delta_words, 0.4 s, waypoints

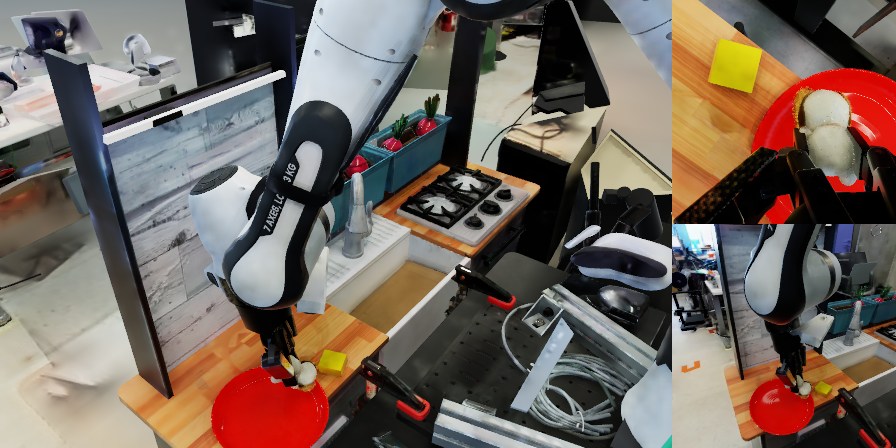R -70 675 599, 24 97 -4, -1 -4 -100, 33. Camera 752, 0 56 83, 100 0 0

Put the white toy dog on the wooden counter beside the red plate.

R left 13 down 3 away 123 tipaway 6 ccw 30 tipleft 8 close 33
